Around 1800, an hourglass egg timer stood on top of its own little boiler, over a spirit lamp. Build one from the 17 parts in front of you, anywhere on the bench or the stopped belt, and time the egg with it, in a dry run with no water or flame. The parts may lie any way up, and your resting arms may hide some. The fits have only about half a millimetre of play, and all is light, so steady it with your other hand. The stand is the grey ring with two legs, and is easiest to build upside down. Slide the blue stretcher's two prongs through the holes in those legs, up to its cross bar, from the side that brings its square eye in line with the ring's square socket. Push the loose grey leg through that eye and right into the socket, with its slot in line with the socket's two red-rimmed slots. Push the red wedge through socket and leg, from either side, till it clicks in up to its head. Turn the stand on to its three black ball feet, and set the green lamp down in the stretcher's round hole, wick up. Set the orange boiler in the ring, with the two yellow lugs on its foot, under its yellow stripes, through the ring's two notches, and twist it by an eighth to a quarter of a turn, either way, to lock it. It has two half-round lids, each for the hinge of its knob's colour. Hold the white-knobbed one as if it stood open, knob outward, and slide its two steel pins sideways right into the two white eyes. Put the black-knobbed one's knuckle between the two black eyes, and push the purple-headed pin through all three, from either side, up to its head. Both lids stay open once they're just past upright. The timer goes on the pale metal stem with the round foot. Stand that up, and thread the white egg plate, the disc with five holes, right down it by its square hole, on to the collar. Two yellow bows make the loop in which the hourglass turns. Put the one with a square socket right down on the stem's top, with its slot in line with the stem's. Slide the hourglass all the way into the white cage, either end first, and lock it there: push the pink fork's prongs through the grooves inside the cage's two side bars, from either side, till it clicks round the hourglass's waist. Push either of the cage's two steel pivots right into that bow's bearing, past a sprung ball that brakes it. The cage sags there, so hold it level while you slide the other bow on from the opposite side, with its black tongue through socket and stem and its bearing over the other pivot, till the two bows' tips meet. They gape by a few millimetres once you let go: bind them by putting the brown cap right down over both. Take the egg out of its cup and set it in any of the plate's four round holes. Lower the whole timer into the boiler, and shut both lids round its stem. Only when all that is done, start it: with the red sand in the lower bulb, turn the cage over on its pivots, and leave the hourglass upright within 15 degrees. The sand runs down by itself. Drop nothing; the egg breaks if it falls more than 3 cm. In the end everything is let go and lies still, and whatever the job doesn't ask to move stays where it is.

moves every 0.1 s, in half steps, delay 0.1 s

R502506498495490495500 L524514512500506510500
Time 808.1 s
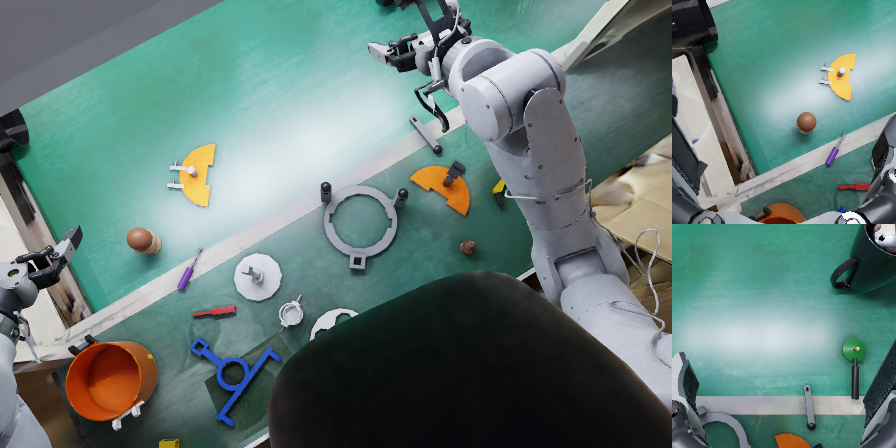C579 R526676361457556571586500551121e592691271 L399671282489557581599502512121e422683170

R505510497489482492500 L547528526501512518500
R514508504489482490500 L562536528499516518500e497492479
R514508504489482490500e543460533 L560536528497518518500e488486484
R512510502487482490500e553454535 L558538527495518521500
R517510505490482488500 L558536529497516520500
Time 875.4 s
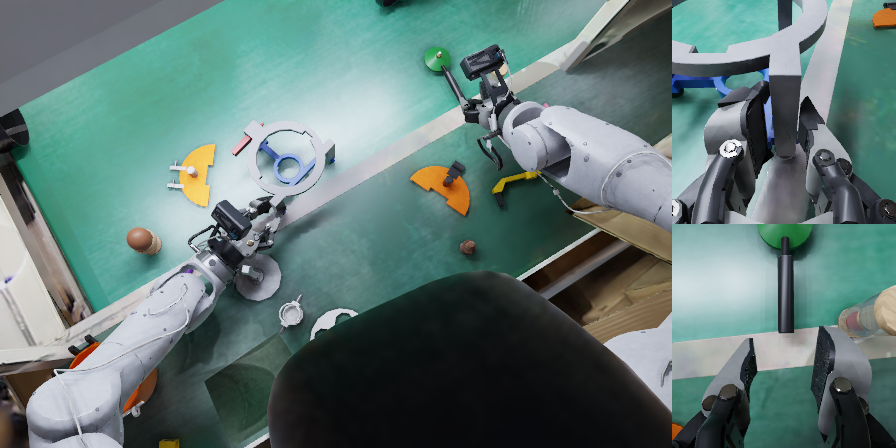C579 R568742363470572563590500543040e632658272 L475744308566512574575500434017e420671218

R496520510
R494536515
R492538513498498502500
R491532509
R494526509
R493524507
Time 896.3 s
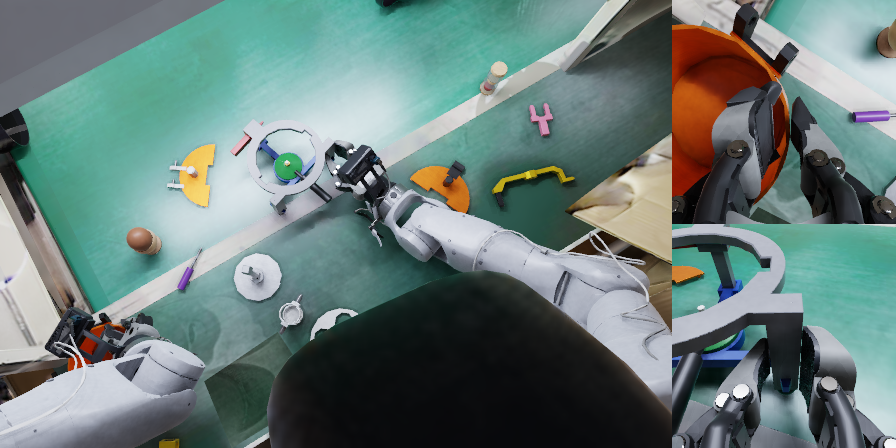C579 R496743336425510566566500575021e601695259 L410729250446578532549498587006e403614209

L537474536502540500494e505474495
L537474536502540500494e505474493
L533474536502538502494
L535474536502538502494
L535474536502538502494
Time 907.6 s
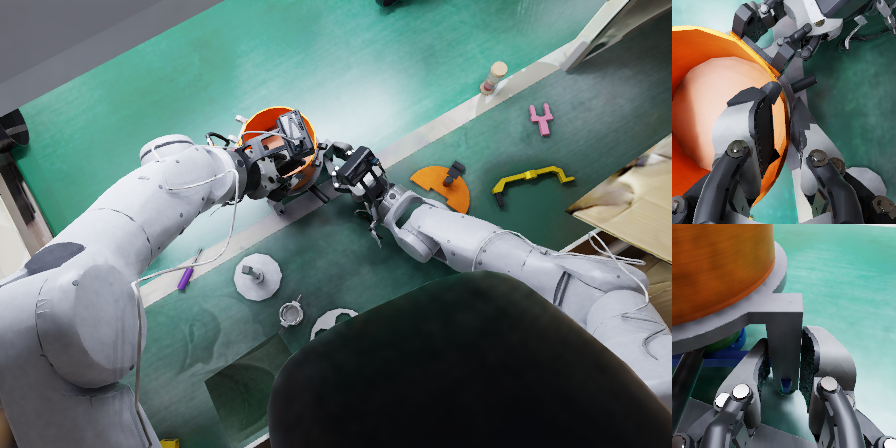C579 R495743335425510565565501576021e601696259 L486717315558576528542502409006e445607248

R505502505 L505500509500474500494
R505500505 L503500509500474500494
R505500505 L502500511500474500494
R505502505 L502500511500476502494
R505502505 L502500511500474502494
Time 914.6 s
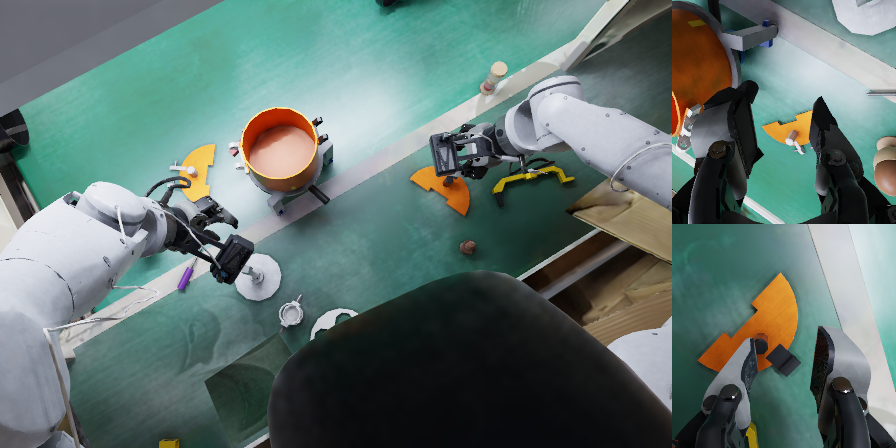C579 R555739326449586497483494598039e634652273 L453716291539590519445540427034e437592236

R546522479490500498500 L485510490501514506500e494504499
R521512495 L483512489503518507500
R502502498e499490506 L474520484506530513500
Re499488508 L467526479507534517500
L469526477506534515500
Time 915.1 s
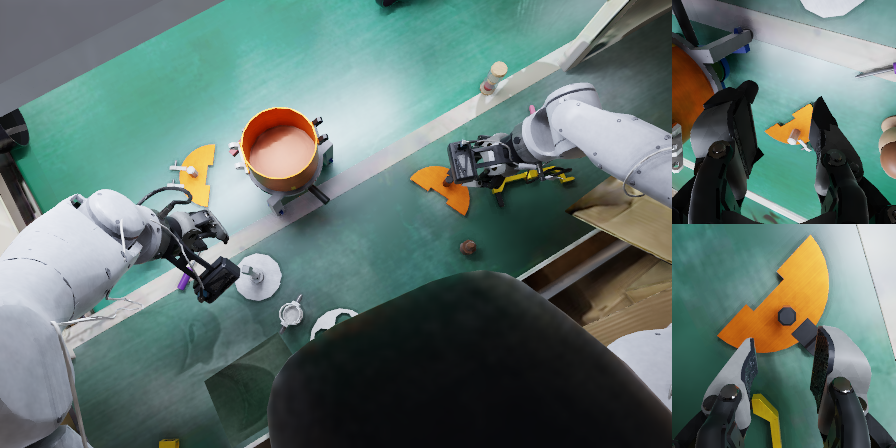C579 R562743322449586492483500599039e635651272 L448720287534593515427536443034e437593238

L470530475506536515500
R502504498 L468530475506536515500
L468530475506534515500e503512509
L470532475506534515500e501514508
L472532475506534513500
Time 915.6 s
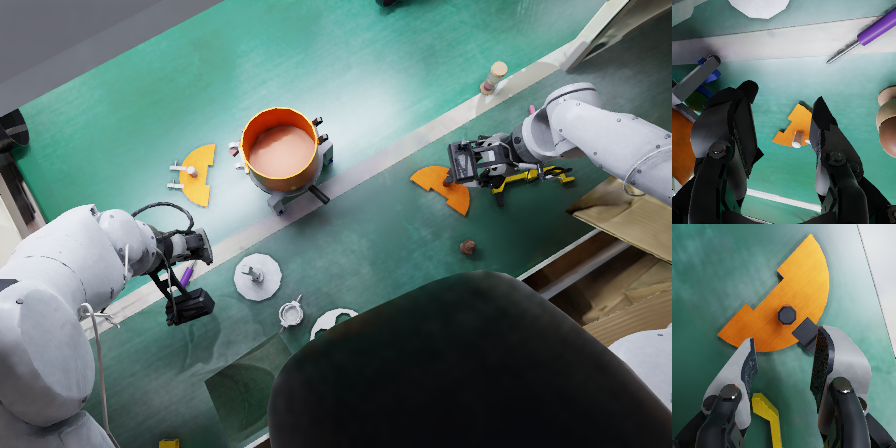C579 R562743322449586492483500599039e635650272 L440727281526596511408528472034e440596240

L470534473506534515500
L470534473504534515500
L472534473504536515500
L470534475506536515500
L470536473506534515500
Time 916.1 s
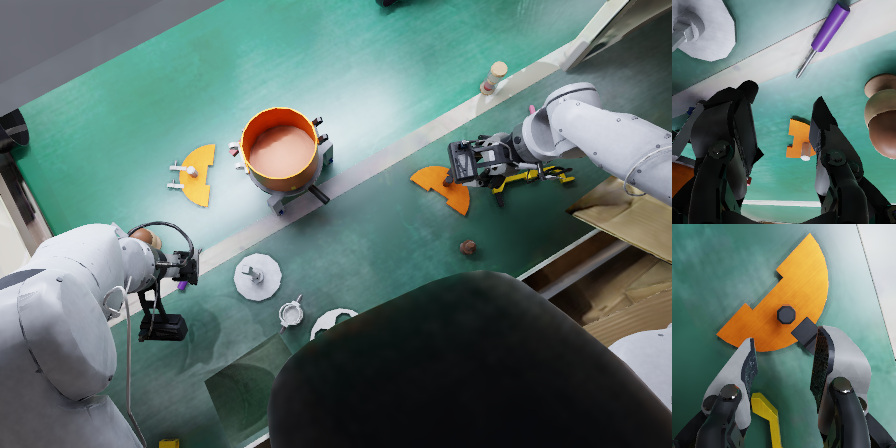C579 R562743322449586492483500599039e635650272 L433736275516598510401516504034e442600244

L472534473504532513500
Re499490506 L477528478502528511500
Re499488506 L480524483503522509500
L489514490501512506500
L491510491501510504500
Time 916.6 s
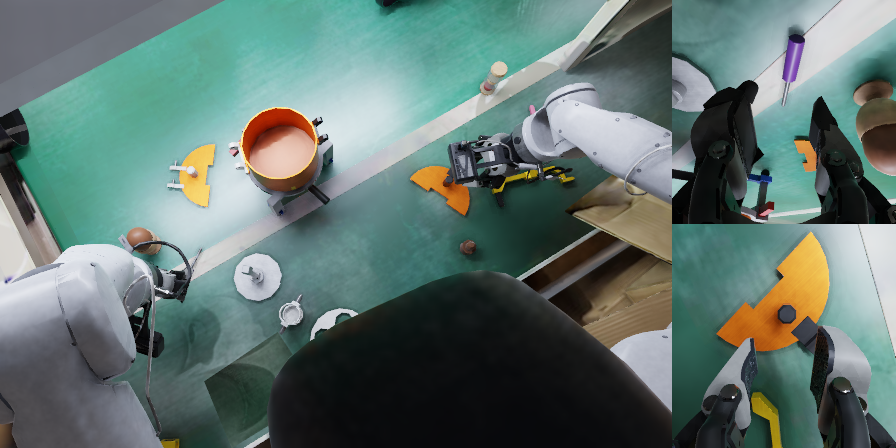C579 R562743322450586492483499599039e635649273 L427743270510599511404506528034e444605247

L491510493503512505500e496506501
L489512490501510506500
L493510493501508504500
L493508495502508502500
L491508493501510504500
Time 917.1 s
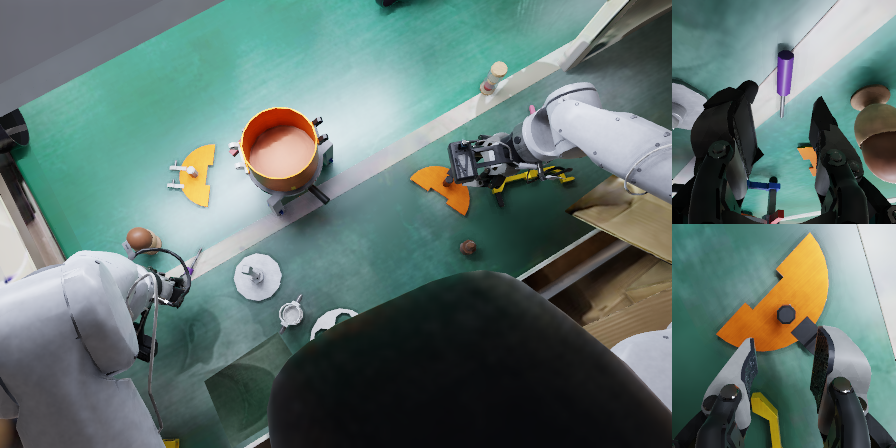C579 R562743322450586492483500599039e635648273 L425745269507599512407502536034e444607247

L491508494501510504500
L495506495500506502500
L496504497
hold
hold
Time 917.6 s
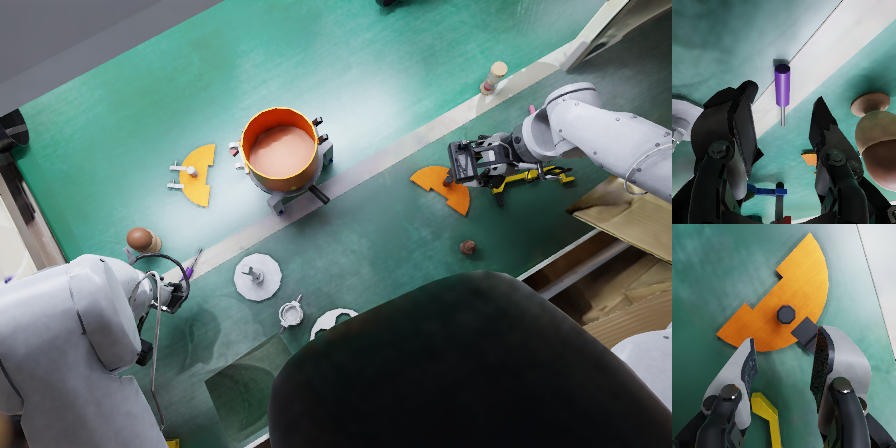C579 R562743322449586492483500599039e635649273 L424747267506599512409500541034e444609248

L497498504
L497498504
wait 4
R490518498 L507518507
R484534498498500498500 L510534512
R483538493 L515538508500502500500
R485530496 L510532504
R488526496 L508528501
R491522494 L506524501
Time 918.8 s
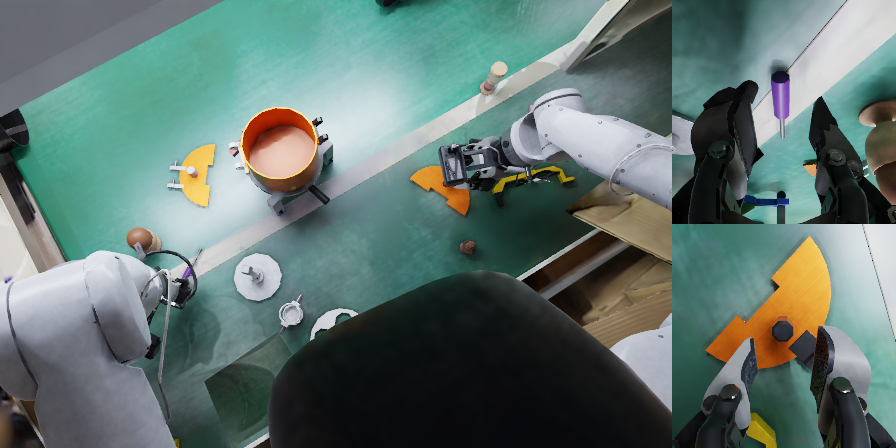C579 R559749323450586492484500599039e632651276 L425753270505599513409499542034e444614250

R493518495 L506520501
R492516497 L504516501
R494512497 L502512498
R495512495 L502512498
R494512497 L502514498
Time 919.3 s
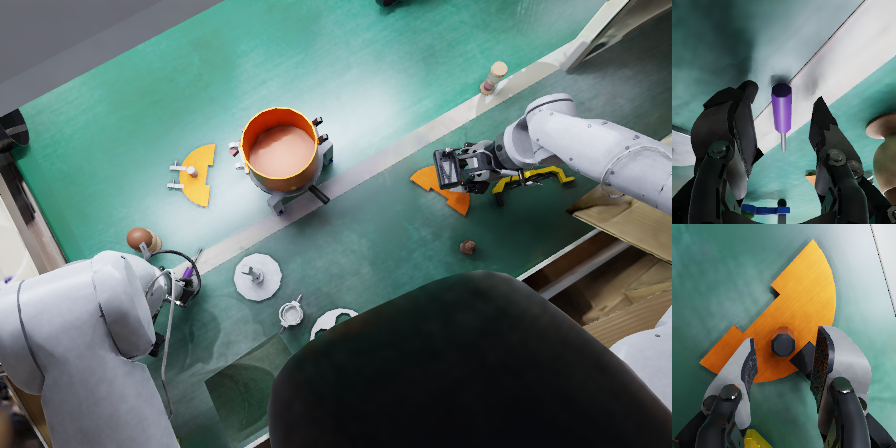C579 R558753322450586492484500599039e630653277 L425757271505599513409499542034e444618250

R494514497 L504514499
R496510497e493496509 L502510498
R499506496500500500468e495492507 L502506498500500498473
R498500500500500500468 L502504498500500498473
R496498499500500500480 L501502496498498500483
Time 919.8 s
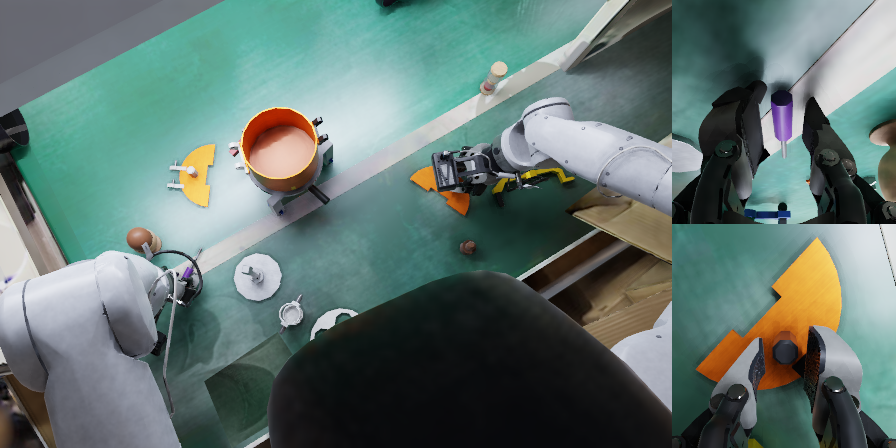C579 R557755322450586492484500599023e629653278 L426759271505599514409499542018e443620250

R496500499500500500492 L501502496498498500494
R496500499500498500492 L501502496500500500494
R498500500500498500492 L501502496500500500494
L501502496
L501502496
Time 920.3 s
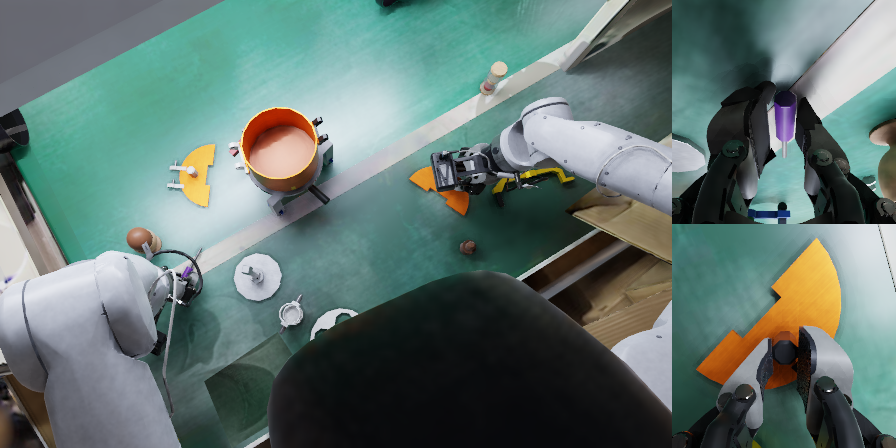C579 R557755322450586491483500599017e629653278 L426759271505599514409499542013e444619250

L501502496
L501500496
L501500496
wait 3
R498472500 L502472500
R496444501 L504444503
R466424513497508495490 L523420522504492501490
R440422519493512491490 L546410532504484501490
R416418521495510493490 L565408537502480498490
R411418522497510493490 L567408539502478498490
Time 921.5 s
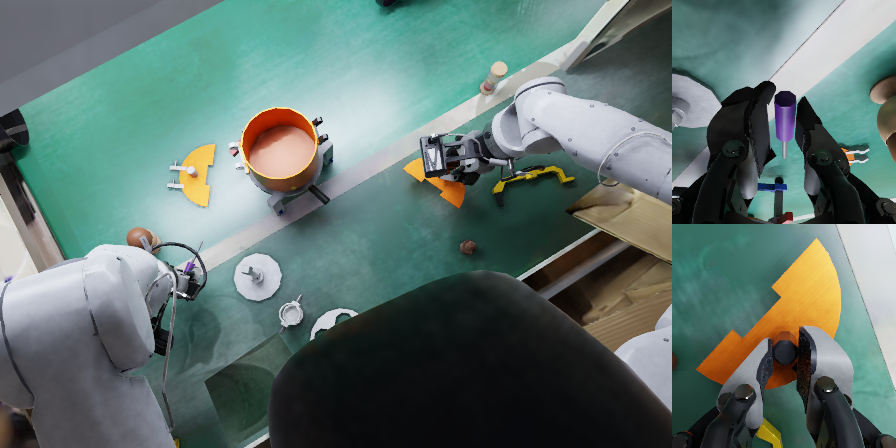C579 R550741323455589490490506599017e629649280 L432744272505599513406500533013e448606248

R414418521498510498490 L569410539502478498490
R414418519498510502490 L571410538504478499490e522424461
R418418517501510506490 L573412538504478499490e515430458
R418414517504510511490 L577414538503478496490
R421416516506514515490 L577414540505476497490
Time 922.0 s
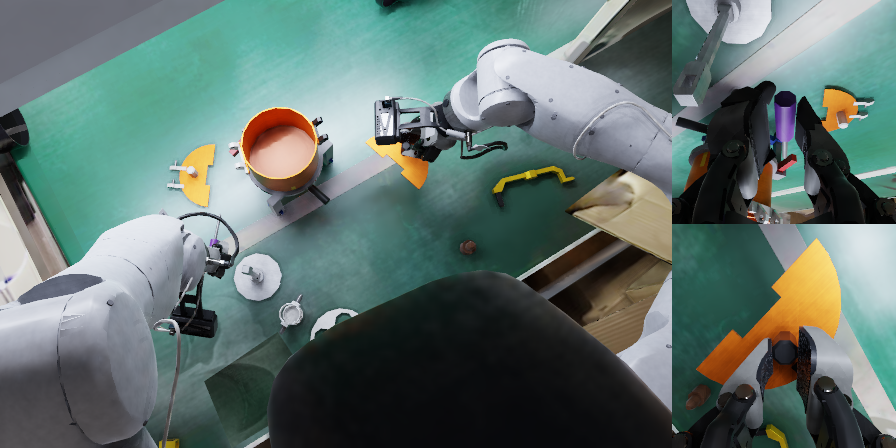C579 R530721328454589493501508600017e620647287 L449723280503599513401502511013e455587240

R421418514507516517490 L577416540504476499490
R418424509508520515490 L579420539502476498490
R410428508508522511490 L580422543504476499490e511468469
R415450501506520503490e454510525 L571432540504480499490e502478476
R422466496502518498490e443514525 L565442535503482494490
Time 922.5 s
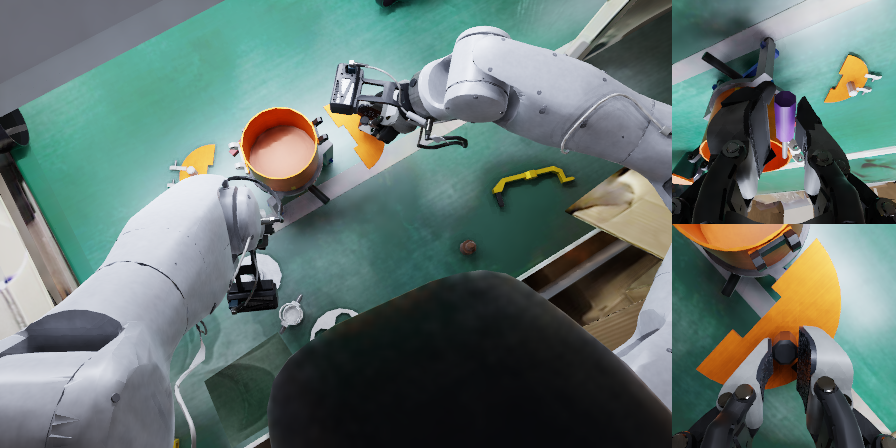C579 R510703333446583509520502598017e614645291 L468704288501599514401503487013e462577232

R424478492500518498490 L556448531503482496490
R453486493500510498490 L533468521504490501490
R453494493501508496490 L535470522504492501490
R448498498499514496490 L539466522502486500490e498498498
R440500493499512496490 L545462525504488499490e494498497
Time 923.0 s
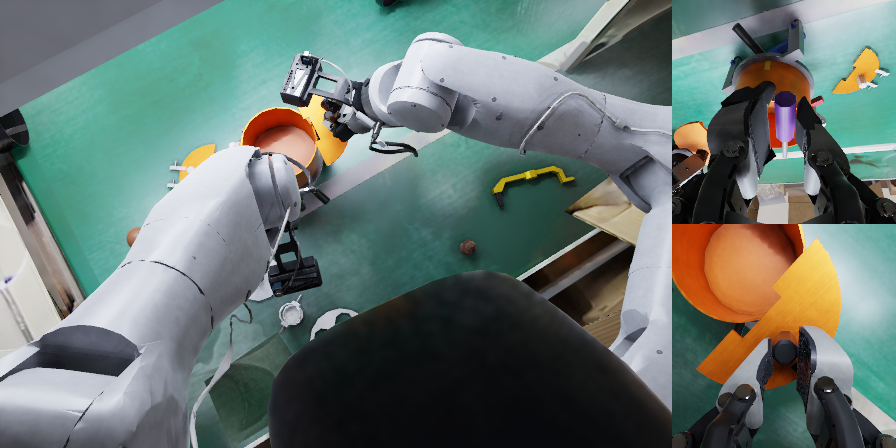C579 R496699332450585517534501594017e602646296 L479695293500599514404504473013e464575230

R452500494499510496490 L539470520503490496490
R470500495501506496490 L522480514502494498490
R480508497500504498490 L509488509
R486518498500504498490 L501494504
R488520498 L499496504e488504502
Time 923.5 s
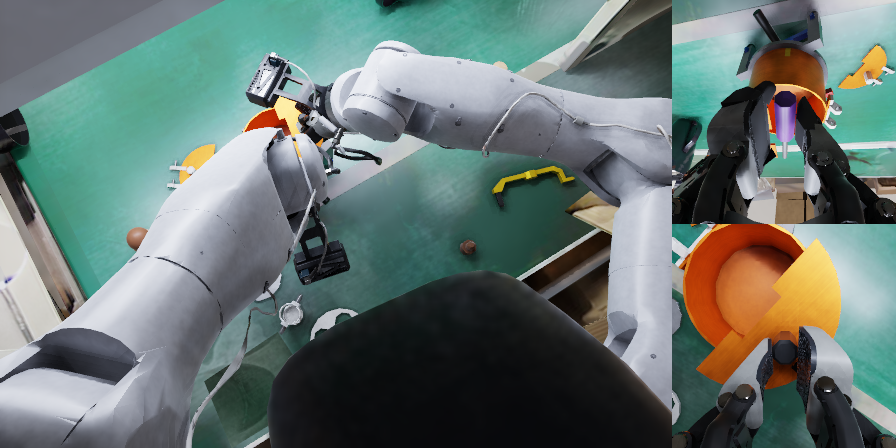C579 R487700332454586521541500591017e592646299 L486690295501599515406506467013e464575230

R488518496498502498490 L499496504e485504504
R492514499
R492512497498502500490
R494512497500504500490
R492514497
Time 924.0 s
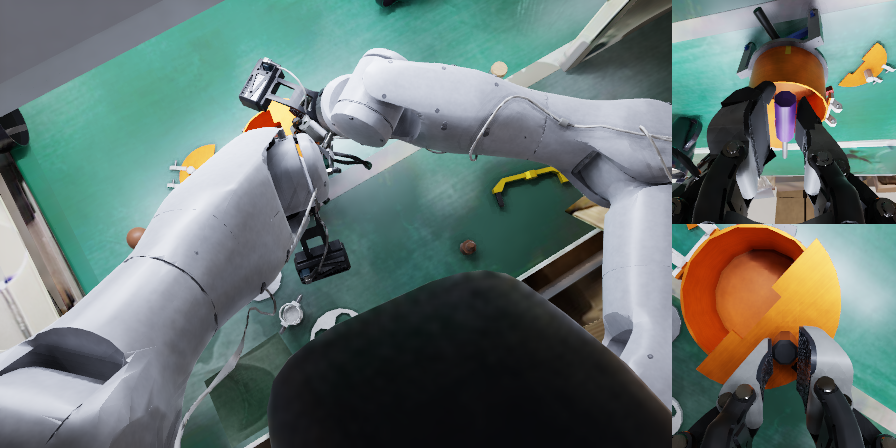C579 R485703332455587521543500590017e589648299 L486689296501599516406506468013e463575230

R494512497
R496506497
hold
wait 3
R504504499498502500490
R509506497498504502490
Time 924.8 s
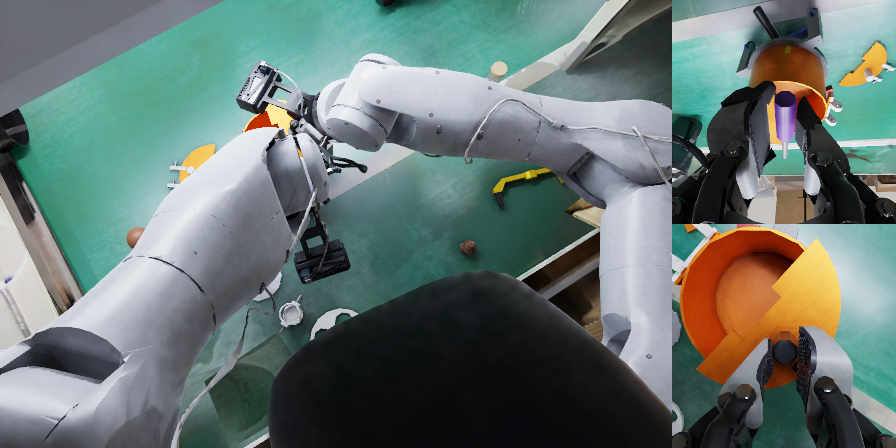C579 R484705331455587522544500590017e588648299 L485689296501599516406506468013e462575230

R507510497
R504512499
R502512498
R502514500
R502514500
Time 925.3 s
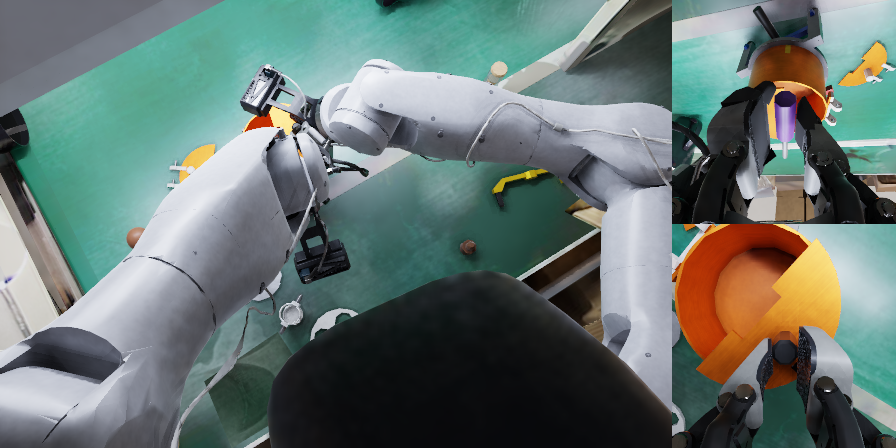C579 R484707331455586522545501589017e589650299 L485689296501599516406506468013e462575230

R502514500
R502514500
R502514500
R502508500
R502504500
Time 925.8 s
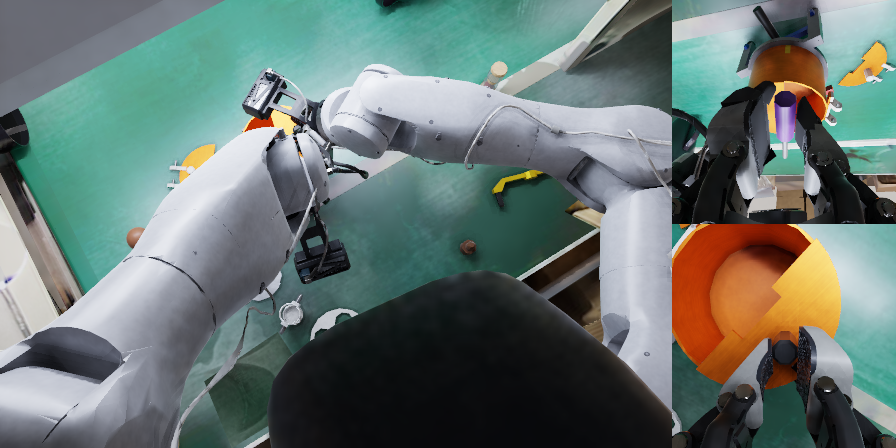C579 R485710331455586522545501589017e589651298 L485689296501599516406506468013e462575230

R502504498
R502504498
R502504498
R502504500
R502504500
R502504498
R502504498500502500524
R502504498500500500524
R502504498500500498518
hold
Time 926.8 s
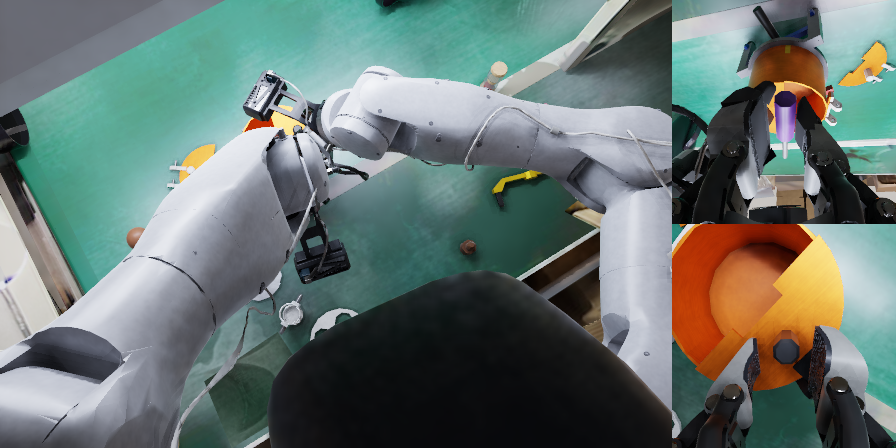C579 R485710330455587522545501589037e589651298 L485689296501599516406506468013e462575230

hold
hold
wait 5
R507474497
R517450493
R530444503502494511500
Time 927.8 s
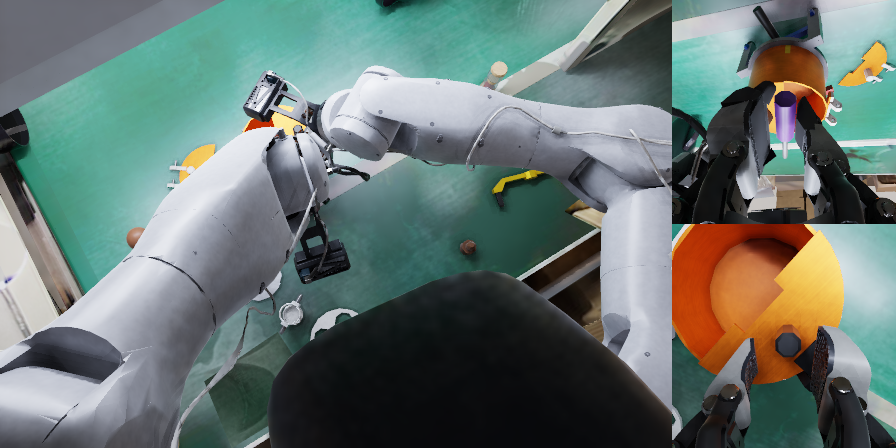C579 R486708329456587522545500589039e591650298 L485689296501599516406506468013e462575230

R541456512503488519500
R553482523504486523500
R554496527506484527500
R558506527506484527500
R560506530506484527500
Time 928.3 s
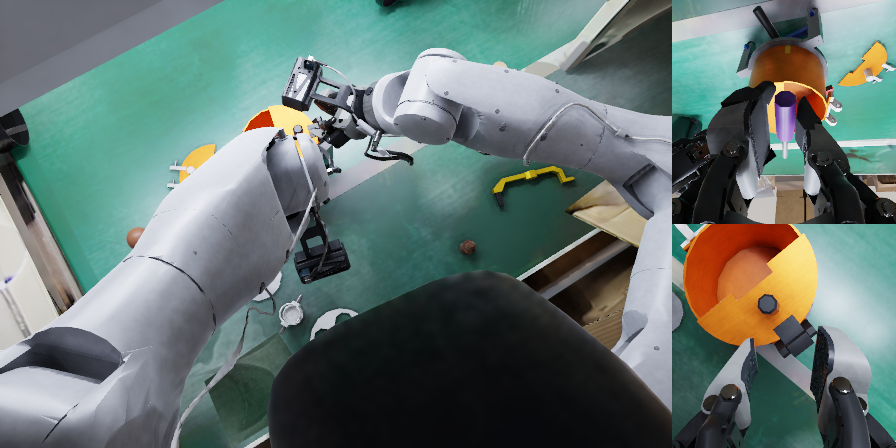C579 R494700332437575518531503595039e607650294 L485689296501599516406506468013e462575230

R558508529506484527500
R560512532506484527500
R556514529504486523500
R550514528503490519500
R537510522503492517500e515518484
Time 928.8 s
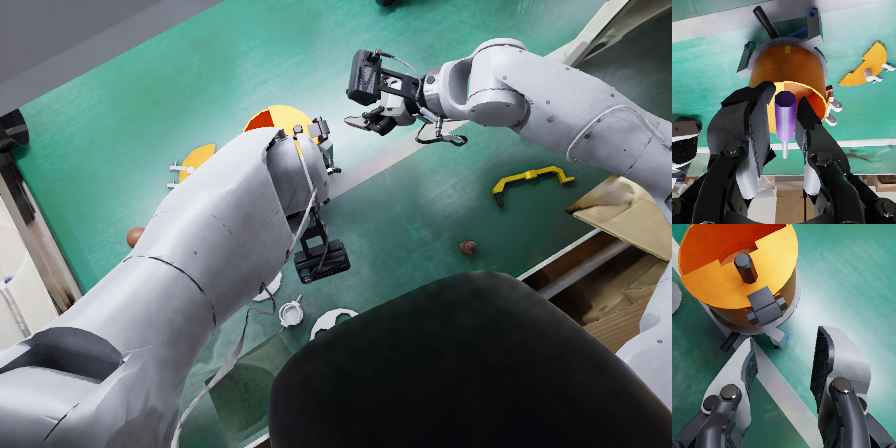C579 R506701338418557509513503599039e620651286 L485689296501599516406506468013e462575230

R524508514503496509500e508514489
R519506511501496506500
R517502509501494508500
R518506513501496508500
R517506511503496509500
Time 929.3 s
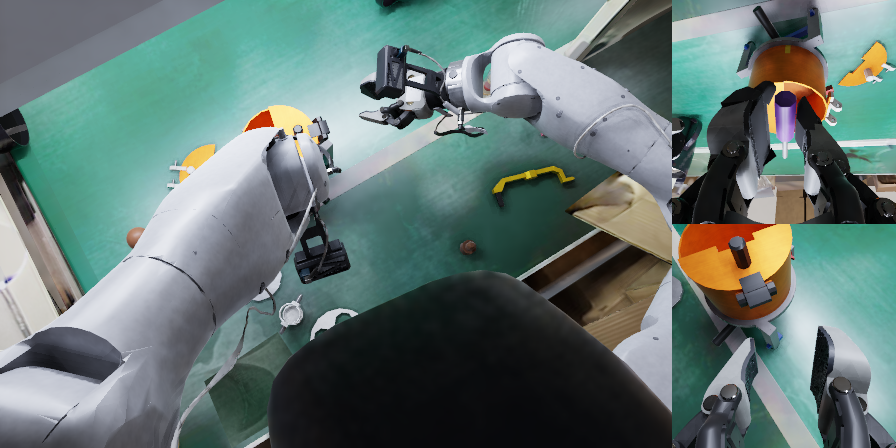C579 R511702341413549504506502600039e622654284 L485689296501599516406506468013e462575230

R517504511503496509500
R515504508501496508500
R513504508501498506500
R507502505
R504500503
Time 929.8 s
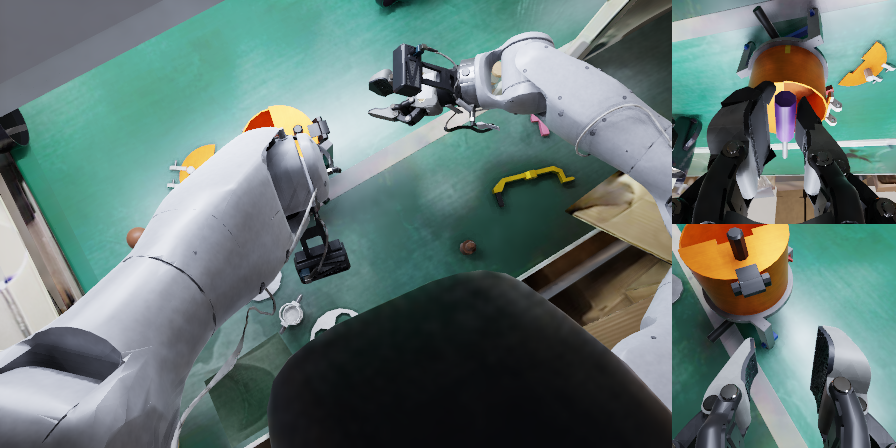C579 R515704342410543502503500600039e622655284 L485689296501599516406506468013e462575230

hold
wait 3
L525516506
L551532512500502498490
L551532508
L540544504501504496490e491536533
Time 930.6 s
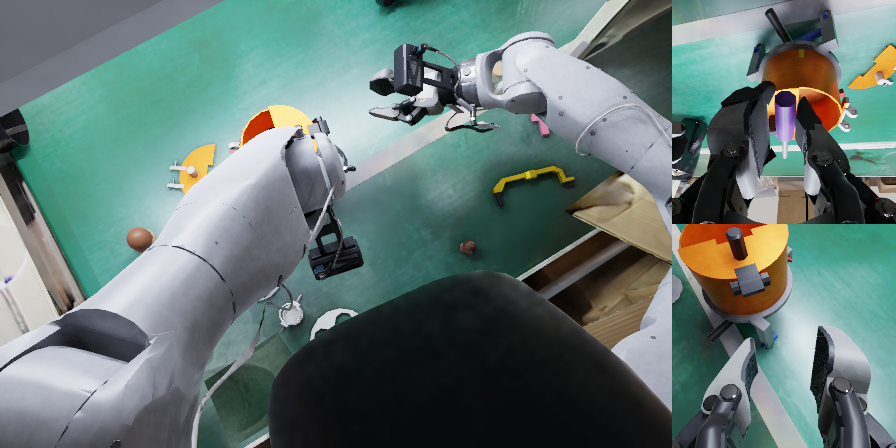C579 R515703343410543502503500600039e622655284 L491693297502599517406507468013e464578233

L536558506503506496490e482546540
L535560497499506496490
L531554509498502500490
L530548517498498502490
L524544516497496504490e498554536
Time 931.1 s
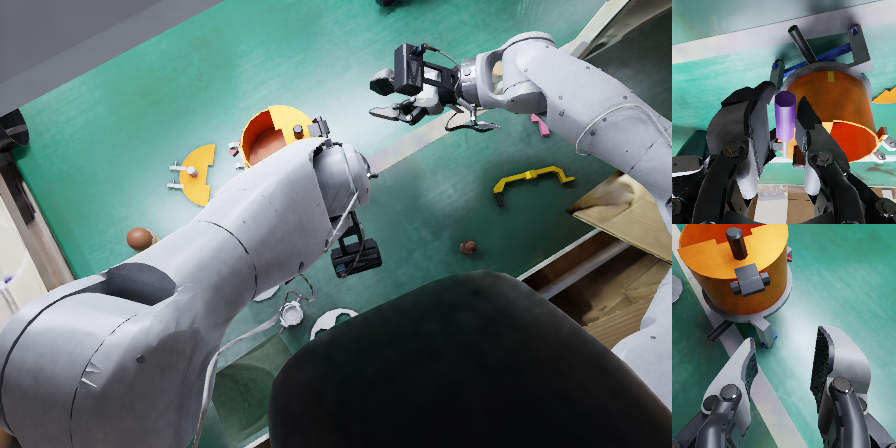C579 R515703343410543502503500600039e622655283 L499705300504598518405509471013e464587242

L518536515e487552530
L517520507
L509512509498498500490
L506512515
L506514515498498502490e496528514
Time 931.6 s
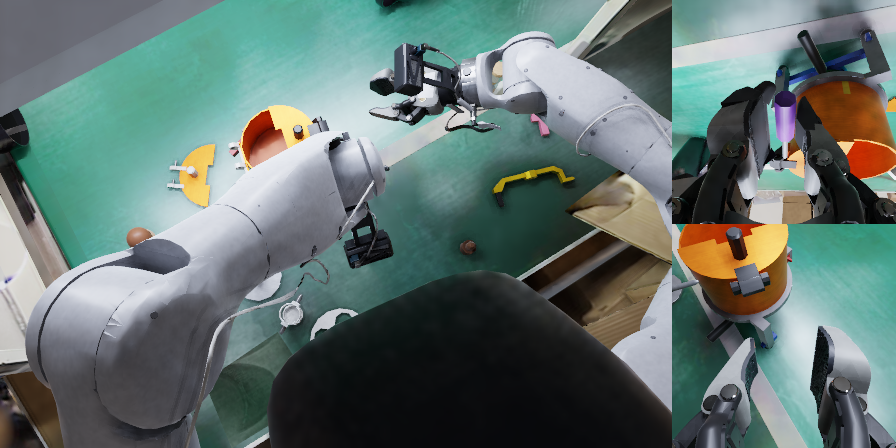C579 R515703343410543502503500600039e622655283 L503711304502599516405507468013e464596247

L504512513e492528513
L509510509
L505508509500498500490
L503508509
L503508509500500502490
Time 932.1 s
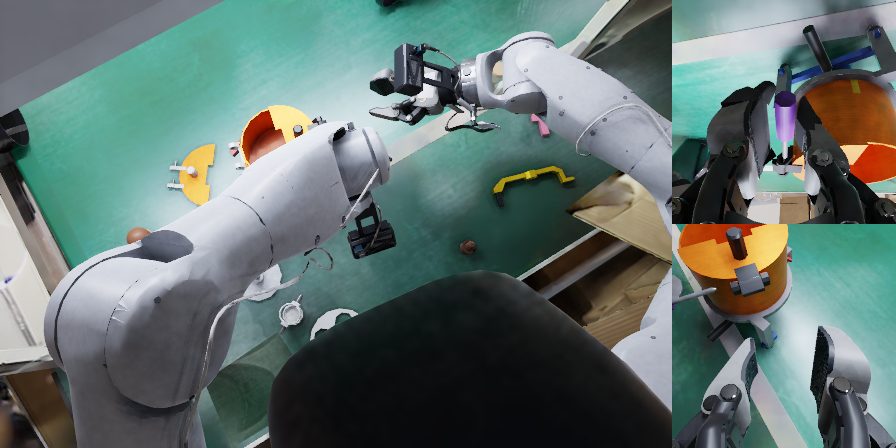C579 R515703343410543502503500600039e622655283 L503713307501599516406506467013e464601249

L503506507
L502504502e497512506
Le493510503
hold
hold
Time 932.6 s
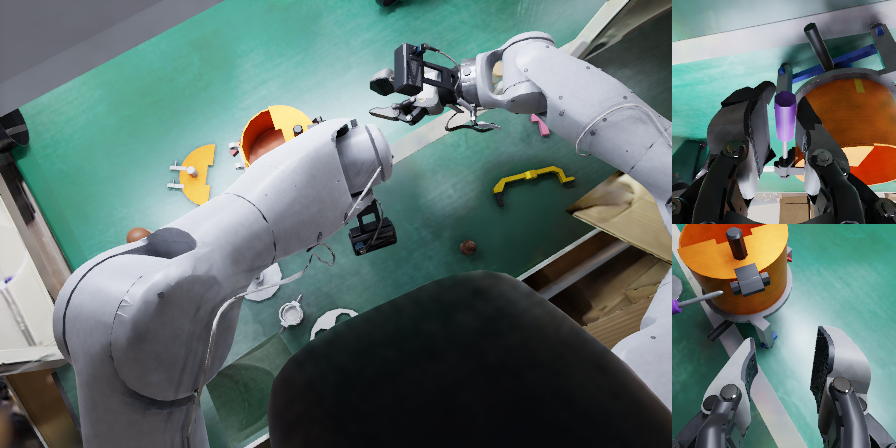C579 R515703343410543502503500600039e622655283 L503714308500599516406505467013e464603250

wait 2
L500500500500500498490
L502500500501500496490
L500502500501500494490
L502502498501500492490
L500502500501500492490
